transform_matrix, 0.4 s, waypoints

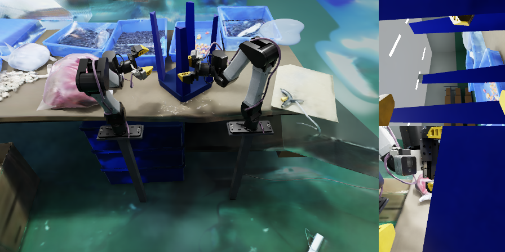R 215 10 911, 12 99 6, 98 -13 18, 88. L 246 166 947, 39 -92 10, 10 -6 -99, 94. Camera -757 -6 1520, 69 -1 -72, -3 -100 -1
right matrix: -0.188 0.975 0.118 0.215 -0.034 -0.126 0.991 0.010 0.982 0.182 0.056 0.911; gripper: 0.088
left matrix: -0.915 0.105 0.390 0.246 -0.397 -0.064 -0.915 0.166 -0.071 -0.992 0.100 0.947; gripper: 0.094

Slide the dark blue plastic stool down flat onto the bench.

right matrix: -0.093 0.988 0.126 0.205 0.025 -0.125 0.992 -0.067 0.995 0.095 -0.013 0.898; gripper: 0.094
left matrix: -0.916 0.104 0.388 0.246 -0.396 -0.064 -0.916 0.166 -0.071 -0.992 0.100 0.947
